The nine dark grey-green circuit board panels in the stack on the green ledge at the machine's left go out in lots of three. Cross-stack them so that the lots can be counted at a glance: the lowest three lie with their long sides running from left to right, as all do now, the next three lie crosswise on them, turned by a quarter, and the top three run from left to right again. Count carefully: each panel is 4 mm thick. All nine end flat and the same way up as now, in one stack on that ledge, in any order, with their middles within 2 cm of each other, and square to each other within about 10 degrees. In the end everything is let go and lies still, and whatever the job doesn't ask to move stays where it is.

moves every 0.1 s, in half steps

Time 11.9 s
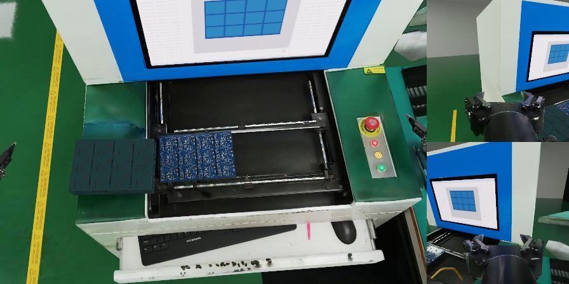C565 R612685360456526586589503545088e646696210 L391684342528528592596499471088e379692188

R479504497503496496460 L504502501499504504460
R459510491509490489460 L508506501499506508460
R438518486510486487460 L508510503500508514460
R429520483512484484460e504484487 L510512503498510516460e492466501
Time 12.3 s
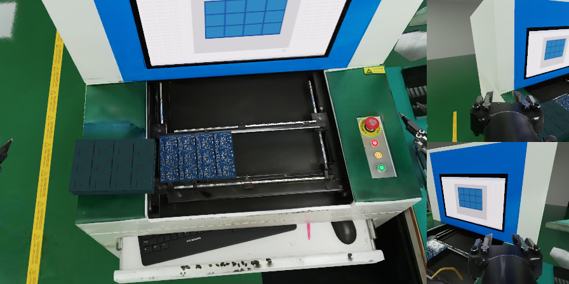C565 R604686358452523585586493551040e646696209 L393685343531530590594506466040e379690189

R431518483512484484460e505478489 L508512503498510514460e490462503
R433518484510484485467 L508512503498510514467
R431516485512484484484 L508514503498510514483
R430520485512484484500 L508510503498510514500
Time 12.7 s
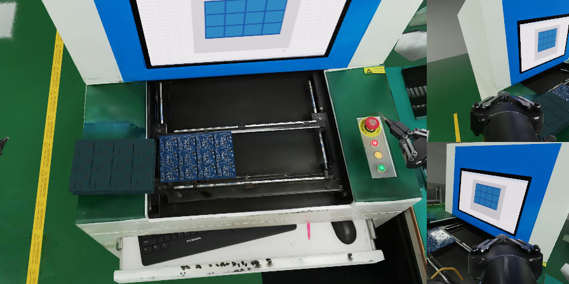C565 R590689355445522581578478558000e647693207 L396687343535535587590514458000e377684190

R430520485512484484500 L508510503498508514500
R430518485512484482500 L508510503500510516500
R433518484510484485500 L510508503500510514500
R431518485512484484500 L508510503498508514500
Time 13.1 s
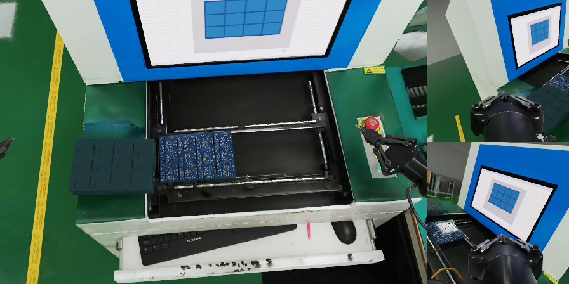C565 R577693352439521576568464564000e648690209 L398688343537539584585523452000e376681192

R430520485512484484500 L510512503498510516500
R431518483510484485500 L510510503498510514500
R433518482512486484500 L508510503498510514500
R429518483512484484500 L510512503498512514500
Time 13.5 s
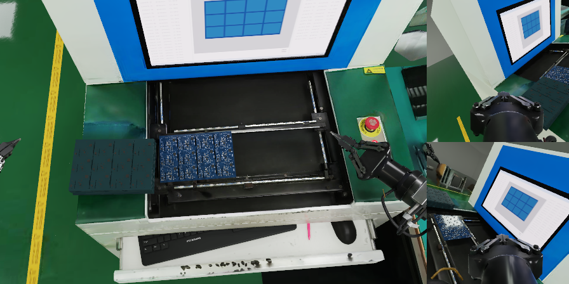C565 R565695350435521573557452566000e649687212 L400690344539543581579530446000e376678194

R431520483510484485500 L510512503498510514500
R433518484512484484500 L508514503498508514500
R429520483512484484500 L512512502498510514500
R433518482512484484500 L510512503498510514500
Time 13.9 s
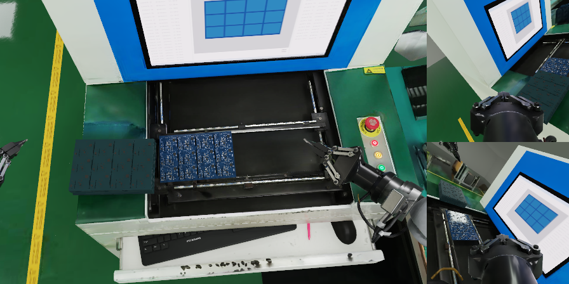C565 R549699347429523566542438567000e650677220 L403692344540549577570537440000e375674197

R433518480512484484500 L508512503500510516500
R431520483512484484500 L510514503498512516500
R433520482510484485500 L510514503498510514500
R435520482510484485500 L508510503498510514500
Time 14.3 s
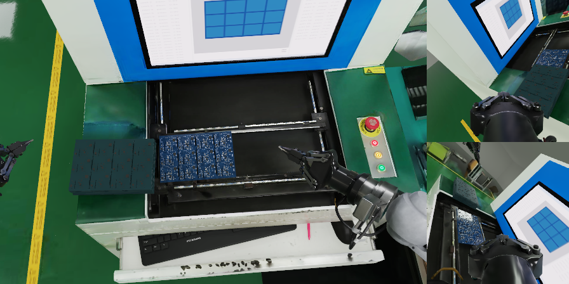C565 R536702344424526560527428564000e650665230 L405694345541553574561544434000e375671200

R431520481512484484500 L510514501498512514500
R433520482512484484500 L510510503498510514500
R433520480512484484500 L508514503498508514500
R433520482512484484500 L510512503498510516500
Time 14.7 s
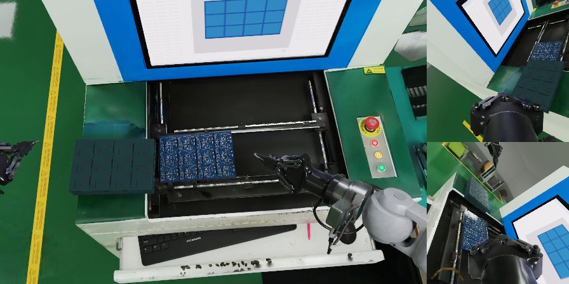C565 R522706341421529554511420559000e645654243 L408696345541558570552549430000e374668203

R435518482510484485500 L512514502498512514500
R435516484512486484500 L512512502500512514500
R431516483514484484500 L508514503498510516500
R433516480512484484500 L510512501498510514500
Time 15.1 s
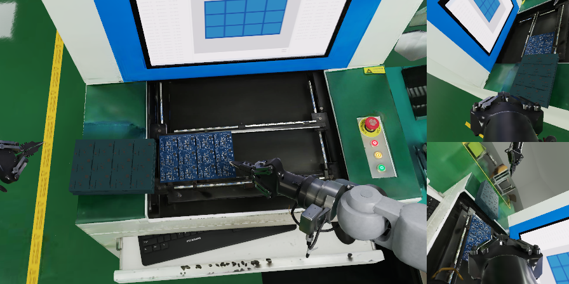C565 R509710337419534548495415552000e638645256 L410698346540563567541553426000e374664206

R436516486512486484500 L512510502498510514500
R431514485514484484500 L510514503498510516500
R436514486512484484500 L510512503498510514500
R438514488512486484500 L512514500498510514500
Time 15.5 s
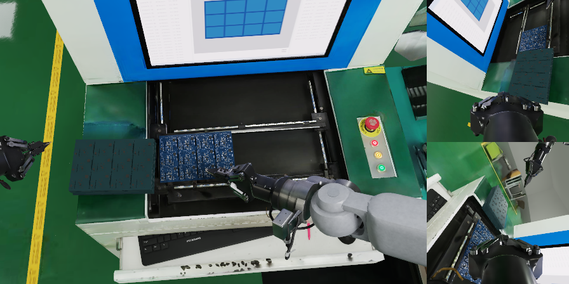C565 R495713334419540542479412542000e627638268 L413700346538567563530556423000e375661209

R434514488514484484500 L510514501498512516500
R436514486514484486500 L512512500498512514500
R442512491512486486500 L510510503498510514500
R448512490511488489500 L506510503500508512500
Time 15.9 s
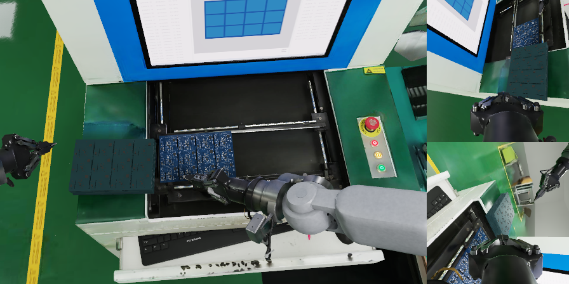C565 R484716331419544538467411533000e617634277 L415702347536571560519557420000e375657212

R455508494509490491500 L506510501499506510500
R463508495507492491500 L506510499499506508500
R471506498507494493500 L506506501499506508500
R477504497505496495500 L504506499499504506500
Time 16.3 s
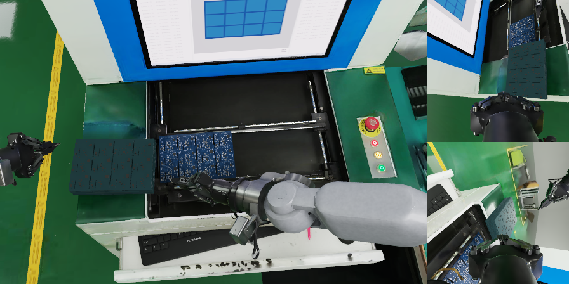C565 R476718330419548535459412525000e608631282 L416703347534574559512558420000e375656213

R481504496503496496500 L502506500499504504500
R484502498503496496500 L502506500499504504500
R486502500 L500506500
R486502498504496498500 L500506500499502504500
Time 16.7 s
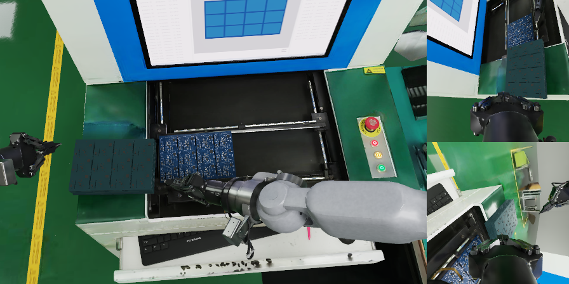C565 R473719329420549534456413522000e605630284 L417703347534575557510558419000e376655214

R486504498503496496500 L500506500499502506500
R488502500 L500504502
R494498501
hold
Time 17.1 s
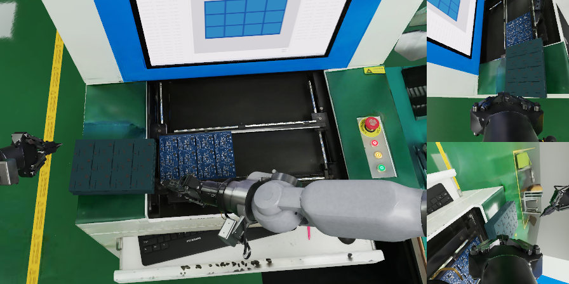C565 R471719329420550534454413520000e603630285 L417704347533575557508558419000e376654216

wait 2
R497504504 L493512509499506506500
R493508507 L486522516497512510500
R487516510 L477540527494518519500
R485520512 L472556534493522523500
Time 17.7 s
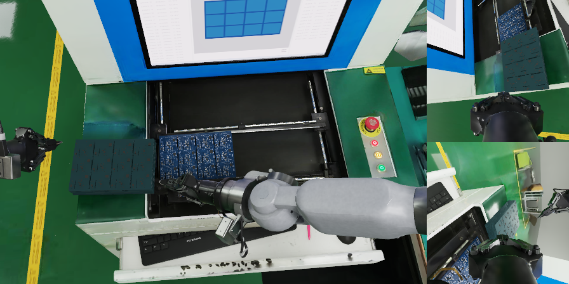C565 R469722330420550534454413520000e601631287 L415709351531580552493556418000e378650222

R491514507 L480538521496514515500
R493516505 L482542516494514515500
R491520505 L486552520494520519500
R492518503 L490544515496514515500
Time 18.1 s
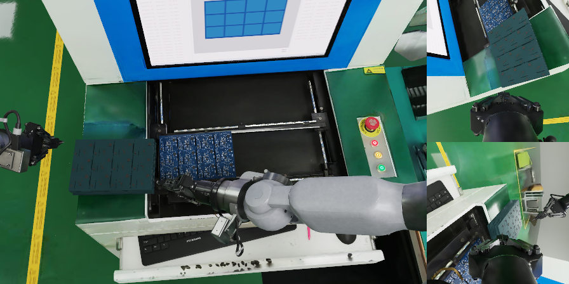C565 R468725331420550534454413520000e598633289 L412719355527585545476551418000e381645231

R496516502 L493538507495510511500
R498516502 L497534506496512513500
R498516502 L499534506496512513500
R498512502 L499528506497510508500
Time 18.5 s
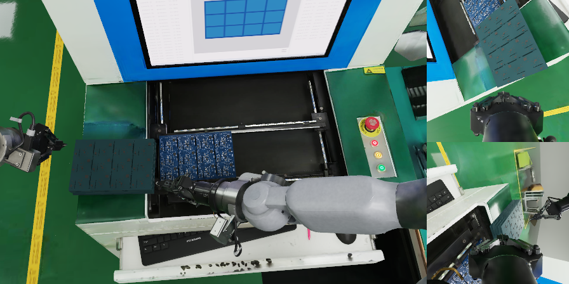C565 R467728332420550534455413520000e597635291 L411726356523588540465547419000e383644236

R498510502 L499522504499508506500
R500510500 L498518500499506506500
R500510500 L500516500499506504500
R500508500 L502516502499506504500
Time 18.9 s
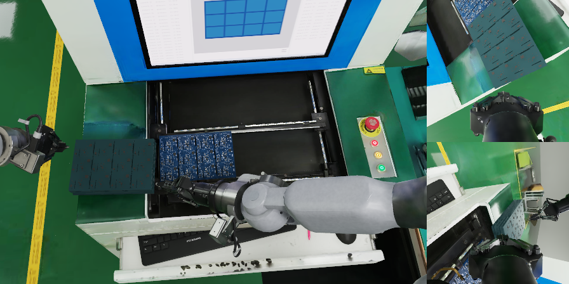C565 R467729332420550534455413520000e596636292 L411729356522590539460544420000e384644239

R500508500 L500516500499506504500
R500508502 L502514500499506504500
R500506500 L500508500
hold
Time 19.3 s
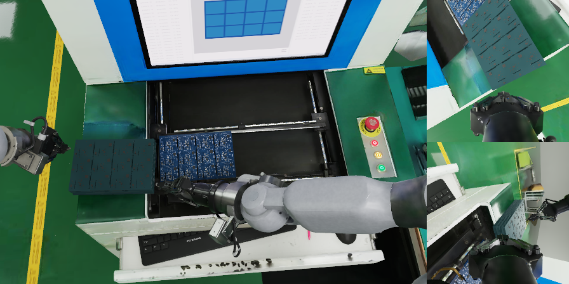C565 R467730332420550534454413520000e596636292 L412732356521590537457543421000e384644240

hold
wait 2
R496504501 L504502501
R492504501 L510502503
R490500501 L512502502
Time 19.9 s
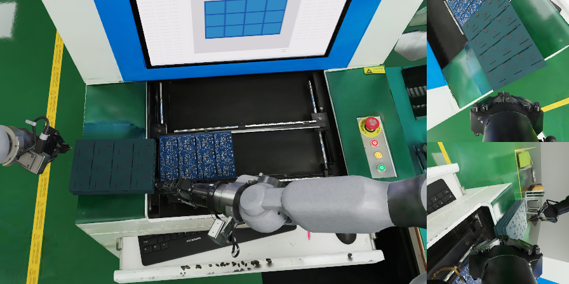C565 R466731332420550534454413520000e595637293 L413732357521590537456543421000e384643241

R488496502 L514500500
R487496496 L513500504
R489498491 L513498510
R486500484 L514498518498500500500
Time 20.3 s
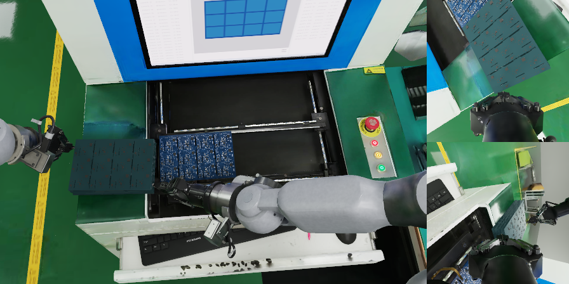C565 R464731331421550535454413520000e593637293 L414732358520591537456542421000e385643243

R483498478 L517498524
R481498476500500500500 L521498524
R483498480 L521498520
R483498480 L518498516498500498500
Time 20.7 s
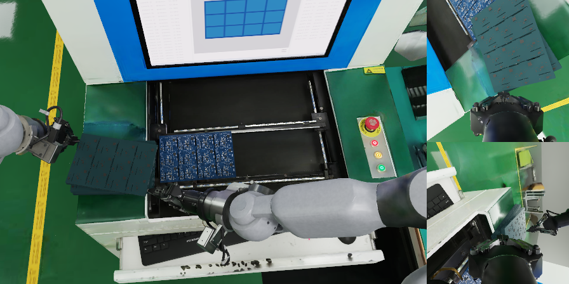C565 R461731328421550535454414520000e591637294 L417732362519591536455541421000e388642247

R491498489 L513500508
R491496489498502502500 L513500506
R491496489 L515500508
R486498486 L517498510
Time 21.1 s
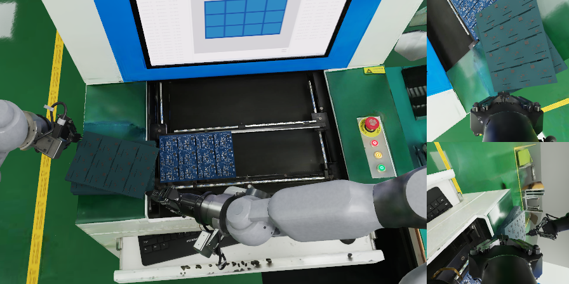C565 R460731326421550536455413521000e590638295 L418732364519591536455540420000e390641250

R486498488 L517498510498498498500
R491496491 L513498508
R495496495 L510498503
R498496498 L506498499
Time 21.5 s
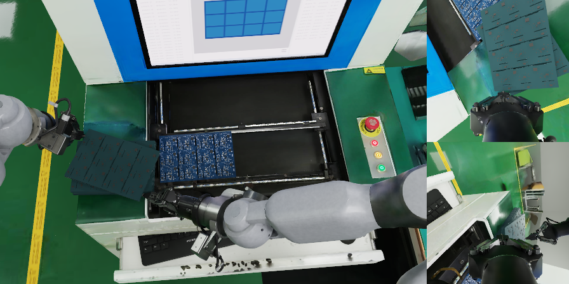C565 R458731325421550536455413521000e589638295 L420732365519592535455540420000e391641252

R498498498 L506498499
L506498499
L506498499
L504498499
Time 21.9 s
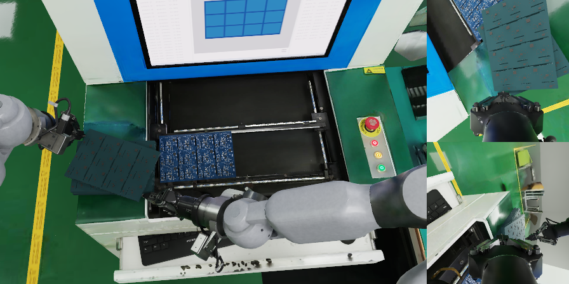C565 R458731325421550535455413521000e589638295 L420732365519592535456540420000e391641252

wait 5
R502500498 L500504500
R504502498 L498508500
R495502495 L507508507
R487502492500502498500 L516504512
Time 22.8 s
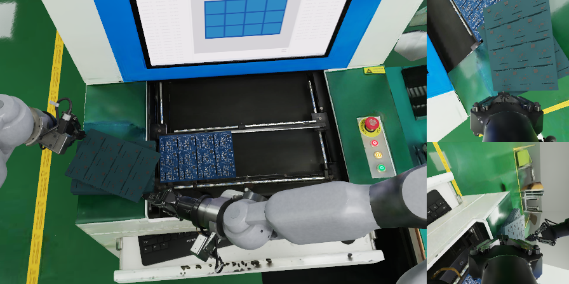C565 R458731324421550536455413521000e588638296 L421733366519592535456540420000e392641254

R476502485 L529500521496496502500
R469502482502502500500 L538500525493490505500
R465502482500504500500 L545502524491486505500
R463500482 L547502520491482505500
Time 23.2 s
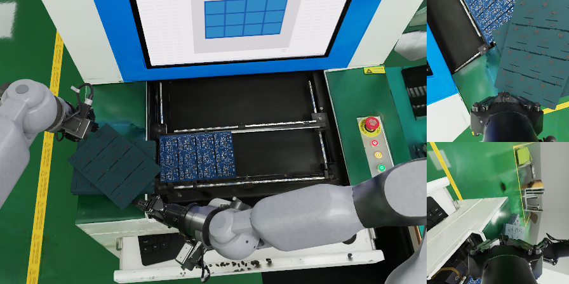C565 R451731321422550537455413522000e582640298 L429732371514594531463534414000e399639261

R462500489500504500500 L546502516491480505500
R463500495 L548502514489482505500
R461500497502504500500 L549502508489482505500
R462500503 L551502506488480503500
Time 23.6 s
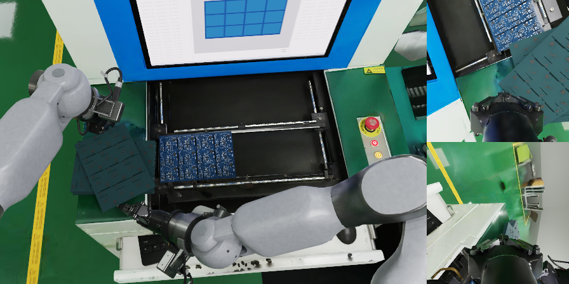C565 R444732319423550539456413523000e576642300 L438732373507596526473527408000e407637269

R476498503 L531502502492490501500
R483498508500504500500 L524502499494490503500
R481502508 L522502495492486503500
R477502509 L531502494492490503500
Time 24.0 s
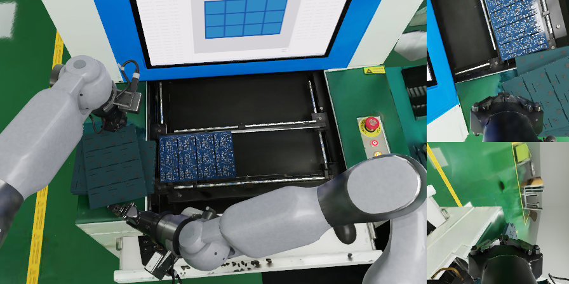C565 R438731318423550540456413524000e570643301 L446732373504598521483521404000e413636274

R489502509 L514502498496494502500
R493500509 L510502497496494501500
R491502509500504500500 L511504495496492501500
R491502509 L513504494496494501500
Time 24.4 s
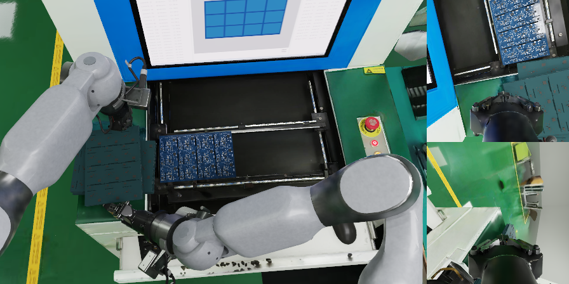C565 R435731319423550541457413524000e568644302 L449732372503598518487519403000e416636276

R491502509 L513504494496494501500
R491500509 L511504495496494502500
R491500509 L511502493496494502500
R495502507 L509502495
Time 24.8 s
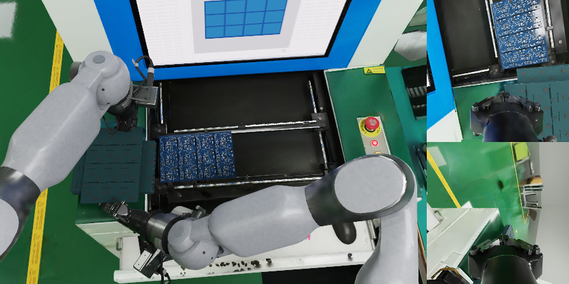C565 R433731320423549541457413524000e566644302 L452732371501599516491517402000e418635277

R499502506 L504502498
R501502506
R503502506 L498502498
R503504506 L496502499
R503502506
R502502504
R502502504
R502502504
R502500504
R502500504
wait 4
R501494492 L499496510
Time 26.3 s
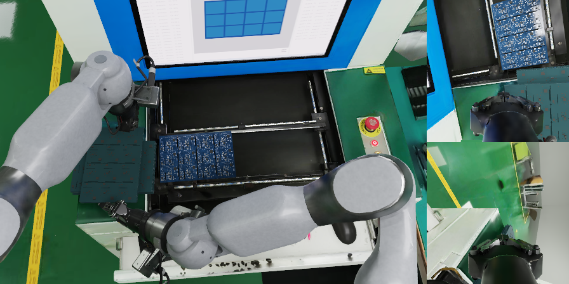C565 R433731320424550541457413524000e566644302 L452732371501599516491516402000e419635277

R501488480 L499490522
R505472477 L492476519506508497500
R507460475498492500500 L486460514512516497500
R525470489498492500500 L460462501514516496500
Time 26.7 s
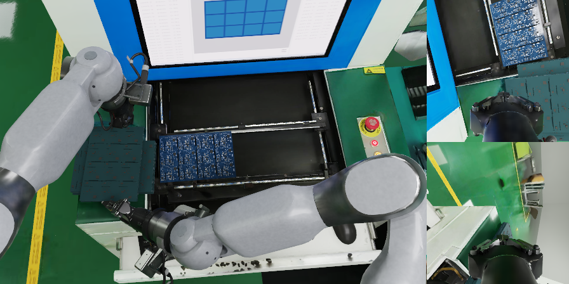C565 R437726320424550542456413524000e570641300 L449728372504598519485519403000e416635275

R538482501500492502500 L446476489514516496500
R534498498500494500500 L452488486510512497500
R534500498498494500500 L456490483510510497500
R538500499498492500500 L449488480512512497500
